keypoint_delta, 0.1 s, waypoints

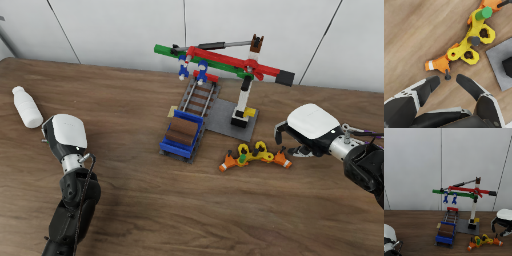R 231 697 315, -8 100 3, -66 -8 74, 22, tips -8 134 177, -5 177 172, -12 129 110, -34 125 105, -51 127 109. L -387 746 358, -70 71 8, 10 -1 99, 12, tips 50 140 168, 46 173 161, 41 132 105, 62 128 97, 78 128 96. Camera 759, -1 88 47, 100 1 0

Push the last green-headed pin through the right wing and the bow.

R500500500503501496497501503t500501500i500499500 L498466491497498492499499516t500500500
